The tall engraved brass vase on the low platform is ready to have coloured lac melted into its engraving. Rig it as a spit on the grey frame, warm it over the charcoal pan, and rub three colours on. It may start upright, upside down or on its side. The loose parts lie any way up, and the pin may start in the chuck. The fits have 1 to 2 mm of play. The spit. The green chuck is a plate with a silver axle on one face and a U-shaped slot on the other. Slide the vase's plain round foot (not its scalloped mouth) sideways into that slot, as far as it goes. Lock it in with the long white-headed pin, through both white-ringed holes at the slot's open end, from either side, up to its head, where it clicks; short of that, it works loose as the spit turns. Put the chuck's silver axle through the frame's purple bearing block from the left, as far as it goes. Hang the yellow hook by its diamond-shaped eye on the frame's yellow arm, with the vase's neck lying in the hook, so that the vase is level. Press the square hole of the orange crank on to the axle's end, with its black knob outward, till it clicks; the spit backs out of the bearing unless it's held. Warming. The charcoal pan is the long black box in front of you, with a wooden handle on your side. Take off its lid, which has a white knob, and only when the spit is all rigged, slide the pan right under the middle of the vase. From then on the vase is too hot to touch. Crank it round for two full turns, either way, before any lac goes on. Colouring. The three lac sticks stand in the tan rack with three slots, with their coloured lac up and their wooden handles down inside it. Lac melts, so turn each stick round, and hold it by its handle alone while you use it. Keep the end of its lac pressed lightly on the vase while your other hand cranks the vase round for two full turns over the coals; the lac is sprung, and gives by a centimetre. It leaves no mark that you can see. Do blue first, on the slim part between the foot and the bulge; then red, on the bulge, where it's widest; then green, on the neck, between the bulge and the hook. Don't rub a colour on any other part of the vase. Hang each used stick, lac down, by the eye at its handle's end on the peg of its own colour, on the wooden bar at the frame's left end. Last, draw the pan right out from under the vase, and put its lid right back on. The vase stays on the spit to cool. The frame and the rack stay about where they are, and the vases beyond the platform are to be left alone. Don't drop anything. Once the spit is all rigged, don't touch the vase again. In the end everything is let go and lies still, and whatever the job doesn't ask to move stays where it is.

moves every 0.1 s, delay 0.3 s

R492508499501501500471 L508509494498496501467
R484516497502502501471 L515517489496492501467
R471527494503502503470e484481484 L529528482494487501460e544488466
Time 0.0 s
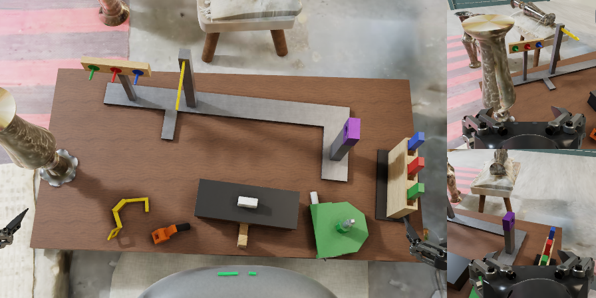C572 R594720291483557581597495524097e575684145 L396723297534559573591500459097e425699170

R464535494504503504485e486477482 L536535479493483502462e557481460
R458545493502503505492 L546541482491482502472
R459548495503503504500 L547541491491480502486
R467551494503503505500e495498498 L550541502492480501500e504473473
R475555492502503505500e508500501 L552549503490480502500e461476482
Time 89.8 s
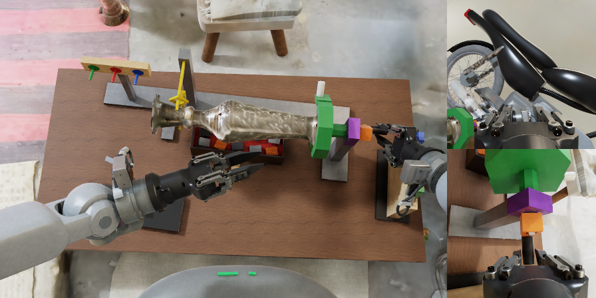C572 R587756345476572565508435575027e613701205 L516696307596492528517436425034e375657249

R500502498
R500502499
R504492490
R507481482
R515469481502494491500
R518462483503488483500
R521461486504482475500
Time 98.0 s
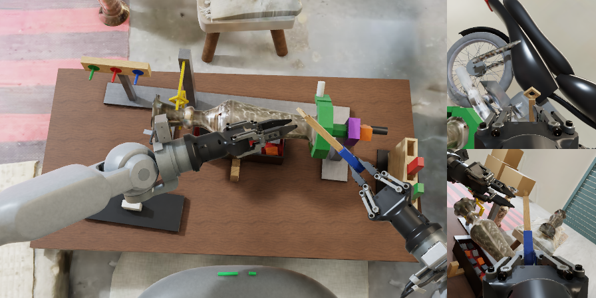C572 R557714316448526582569456558015e609684164 L532704326596497526514422439034e388669263

R498501503
hold
hold
hold
L513499504499500499500
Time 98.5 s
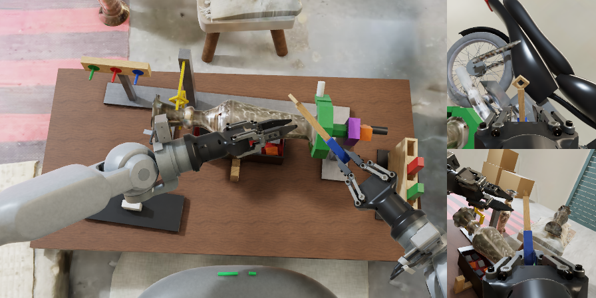C572 R552716320447526581573466559015e608690170 L532704326596497526514422439034e389669264

L525499508
L527498507499501499500
L521499509499500499500
L510500506499500499466
L502500503500500500466
L498501503500500501478
L499499501500500500490e499503497
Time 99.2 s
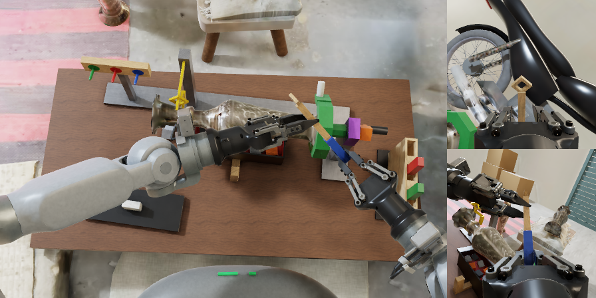C572 R552716320447526581573466559015e608690170 L542703329597495525512420441029e395673268

L499499501501499500490e499504496
L499499501501499500490
hold
hold
hold
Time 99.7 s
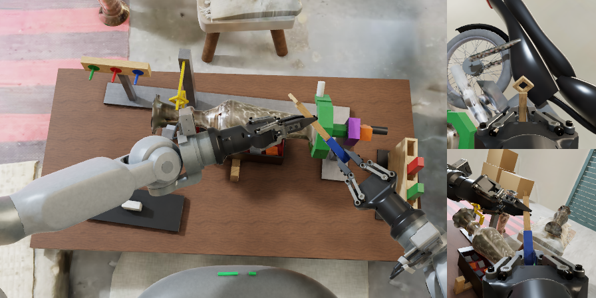C572 R552716320447526581573466559015e608690170 L542703329597495526512420441012e395674268

hold
hold
hold
R500500500500500500528
R500500500500500500528
R500500500500500500523
R500500500500500500507
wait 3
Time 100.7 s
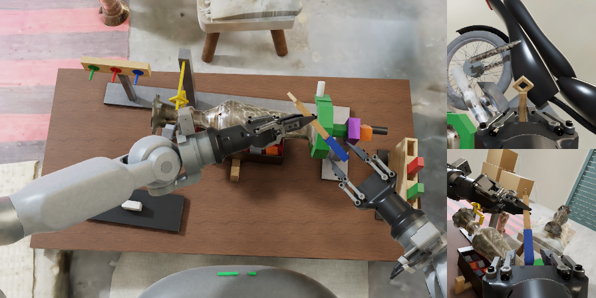C572 R552716320447526581573466559041e608690169 L542703330596495526512421440012e395674268

hold
R506497490
R512493481
R517492477500499498500
R520494478500499496500
R523507491499497490500 L498500501502500502490
R524518504499496485500 L496500502503500505490
